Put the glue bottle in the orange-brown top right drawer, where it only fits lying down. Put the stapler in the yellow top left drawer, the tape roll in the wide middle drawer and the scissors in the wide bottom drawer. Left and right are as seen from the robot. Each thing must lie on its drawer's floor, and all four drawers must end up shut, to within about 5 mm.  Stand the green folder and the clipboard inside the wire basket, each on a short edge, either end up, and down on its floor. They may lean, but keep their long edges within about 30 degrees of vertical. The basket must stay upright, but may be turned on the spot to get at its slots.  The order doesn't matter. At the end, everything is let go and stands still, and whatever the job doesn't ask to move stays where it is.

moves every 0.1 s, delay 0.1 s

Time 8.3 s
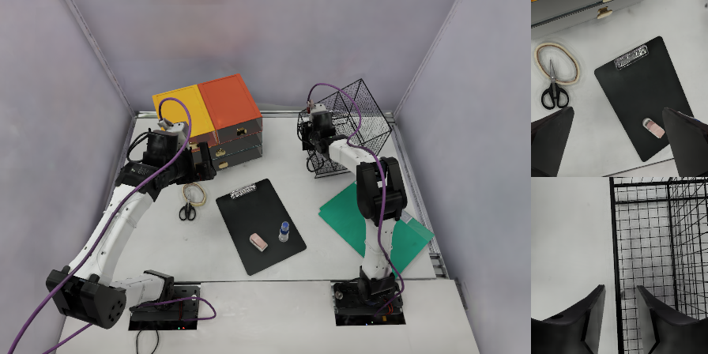C558 R543722427487562577599501515034 L452683367525571566595470496090

R501495504
R502486499
R502479492
R504465482
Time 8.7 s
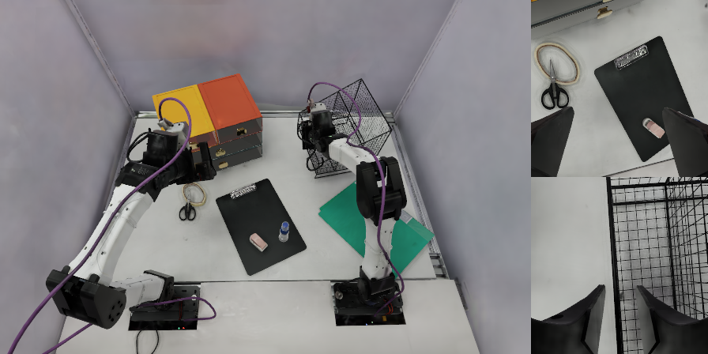C558 R544722428489563577599501514034 L452683367525571566595470496090

R505449474
R504437475507500501500
R503435479510500503500
R502446482511500503500
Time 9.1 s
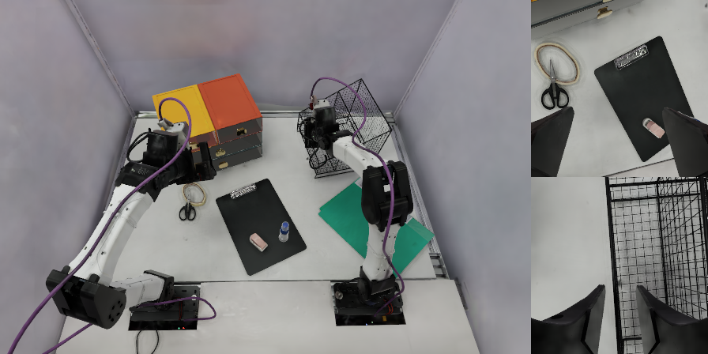C558 R545711424489562578599501513034 L452683367525571566595470496090

R502461483509500503500
R502479486505499501500
R500485490504499501500
R499487494504499501500
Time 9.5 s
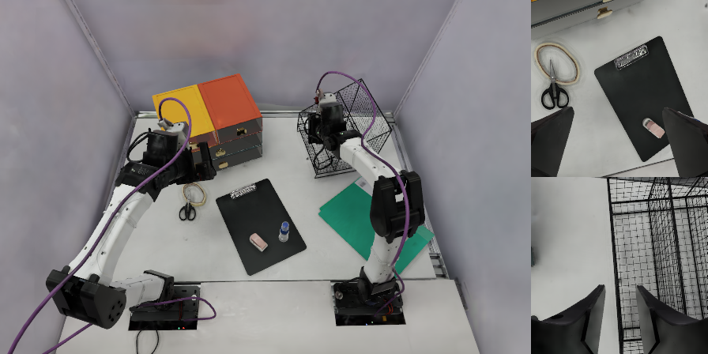C558 R546701420489557582599502513034 L452683367525571566595470496090

R499488494504499501500
R499488494504499501500
R499488494504499501500
R498487496504499501500
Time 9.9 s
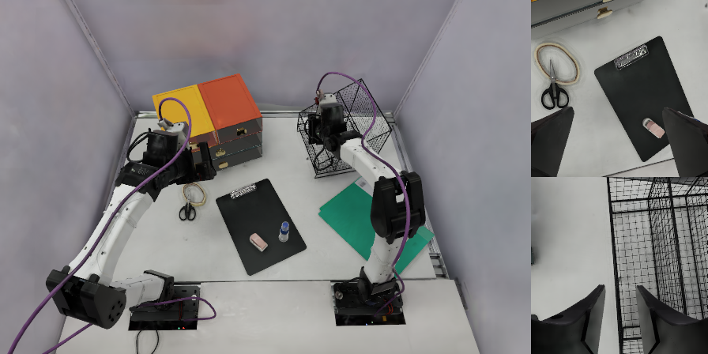C558 R546702420489557581599502513034 L452683367525571566595470496090

R498487499504499501500
R498492501503499501500
hold
R500505500
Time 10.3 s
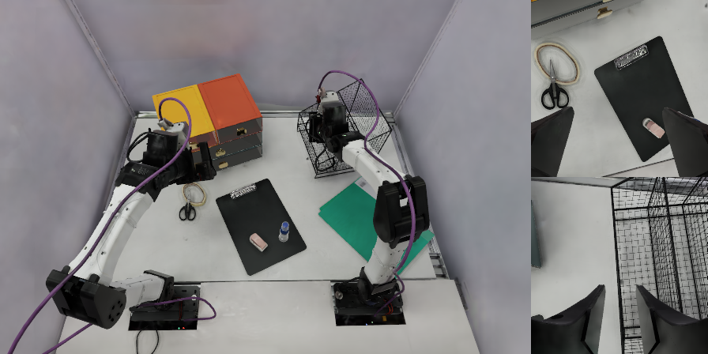C558 R546697419487553584599502513034 L452683367525571566595470496090

R500506500
R500505500
R500504500
R500504500
R500503500
R500503500
R500503500
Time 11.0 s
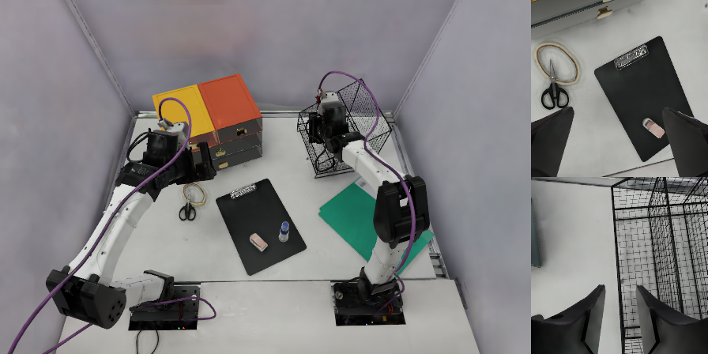C558 R546697419487553584599503513034 L452683367525571566595470496090

R500503501
R500503501 L507503497495499499480
R501503501 L514507493491498498480
R501503500 L525511488484496497485
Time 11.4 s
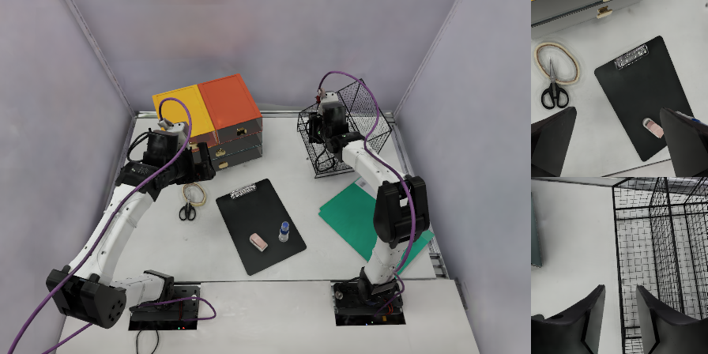C558 R545697419487553584599503514034 L453683367525572565595470496078

R501503500 L532512483479494496500
R500503500 L535511481476491496500
R500503500 L534513479475490496500
R500503500 L532515476473489496500
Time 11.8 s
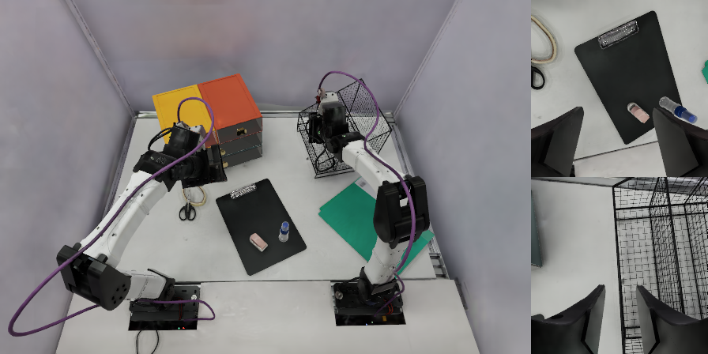C558 R545697419487553584599503514034 L464687363527582550594467503070

R500502500 L531515475473488496500
R500502500 L532514474472488496500
R500502500 L535513473472489496500
R500503500 L537513472471490495500
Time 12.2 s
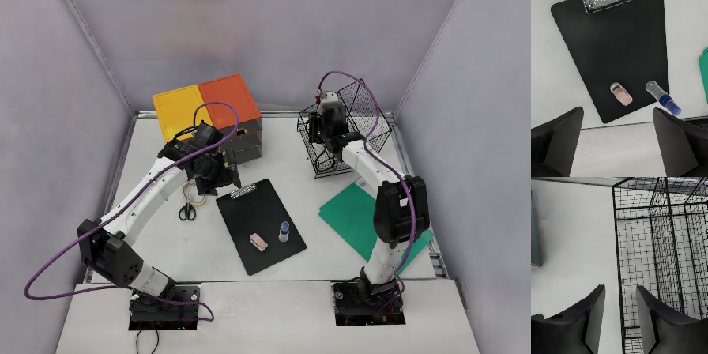C558 R545697419487553584599503514034 L473693359524592531593469519070

R500502500 L537513471471490495500
L537512470470490494500
L538510470470490494500
L538509469470491494500
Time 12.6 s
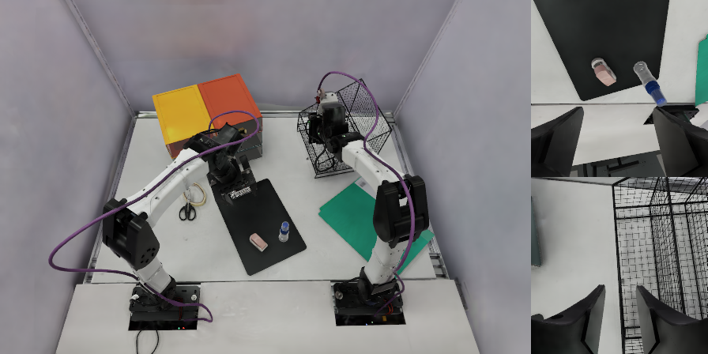C558 R545698419487553584599503514034 L485699353526596510590472534070

L539508469470491494500
L539508469469491495500
L539507469469491495500
R491499498502499499521 L540506470469491495500
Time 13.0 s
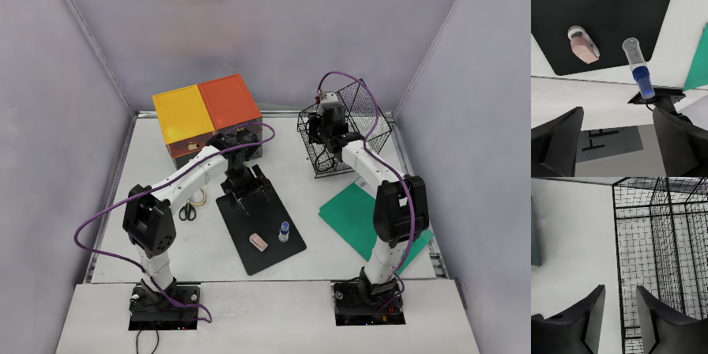C558 R545698419487553584599503514034 L496704348530595488586479546070

R481497496505498499521 L539506469468491495500
R472496494507497499523 L536503471470491495500
R467494493509496500509 L531500474474492495500
R471488495510497500506 L525497477477493496500
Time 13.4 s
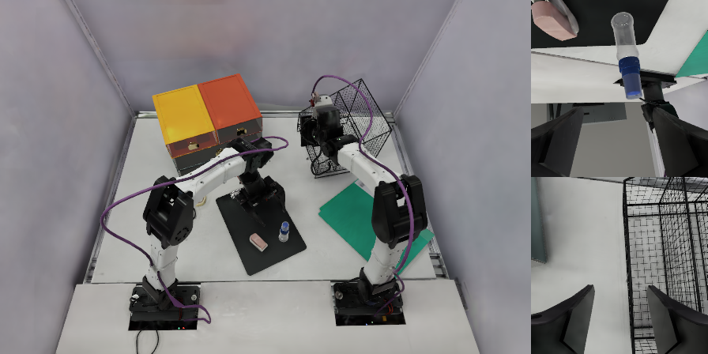C558 R542700418486553584599502516056 L506709343534589470582487555070

R479484499510499501500 L521494482481494496500
R484481501510500501500 L519493485484495497500
R488481501510501501500 L516494486486496497500
R489483500509501501500 L514494487488497498500
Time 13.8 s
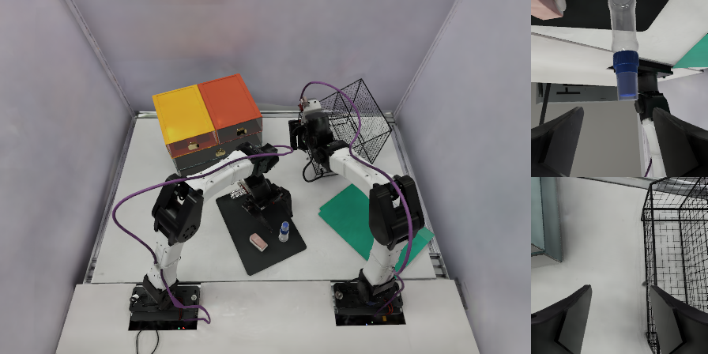C558 R532700416482549585598500521062 L512711339538582458579495561070

R490485499508500501500 L512494488488497498500
R491483499507500501500 L511494489489497498500
R491483499507500501500 L511495489489497498500
R491483498507500501500 L511494489489498498500
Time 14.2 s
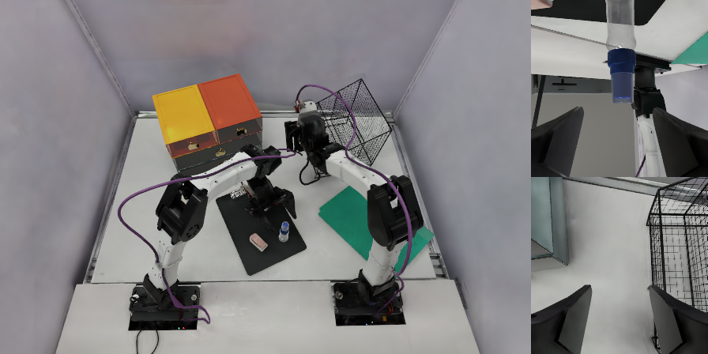C558 R529700415481546587598499522062 L515712338540579454578497563070

R493485498506500501500 L509494489490498499500
R496486499505501501500 L507494490491499499500
R499485500505501501500 L504492491493499500500
R500485500505501501500 L503491492494499499500
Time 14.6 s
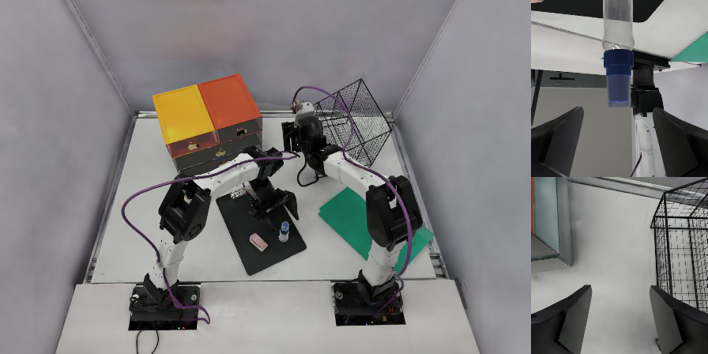C558 R527700415480544587597499523062 L517712337541577452577499564070

R500485500505501501500 L503492492494499500500
R500486500504501501500 L503492492494499500500
R500486499504501501500 L502493492494499500500
R499487499503501502500 L501495493495499500500
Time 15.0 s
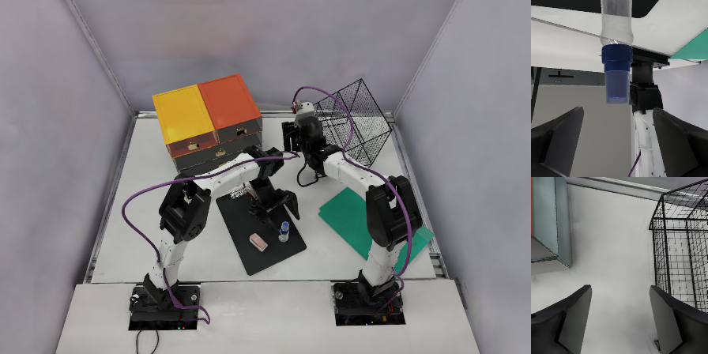C558 R528699415481543588598498522062 L518711336542576451577499564070

R500488499503500502500 L499498495496500501500
R500491500 L498500497
R500496500 L498501499
hold
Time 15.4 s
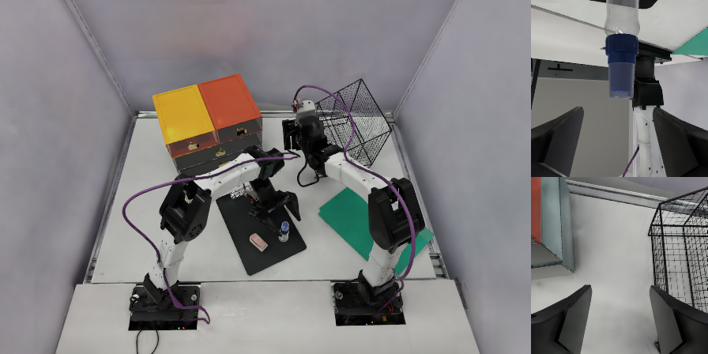C558 R527695415481540590598499522062 L518710335542574448576502565070

R500504500
R500504500
R500504500
R500504500
R500504500
R500504500
R500504500
R500504500
R500503500 L500514501
R499503499 L501527502
R499503499 L502534502
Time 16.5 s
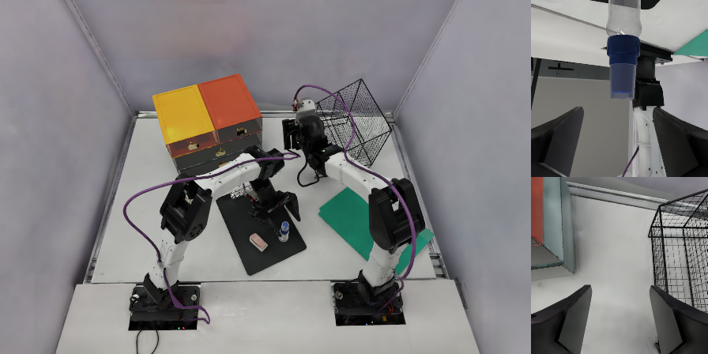C558 R527695415480540590598499522062 L518711335542574448576502564070

R500503499 L501538501
R501503500 L501531502
R500503500 L502523502
R500503499 L501517501
